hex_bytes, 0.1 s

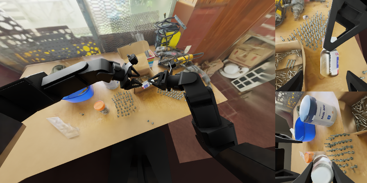R 75 323 249, -78 49 39, 57 82 11, 26. L 8 307 246, 81 56 16, 19 1 -98, 59. Base. Camera 568, 1 87 50, 100 -1 0

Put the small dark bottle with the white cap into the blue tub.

800800800800800800FFF7EA80B80C8017F2800659800800800
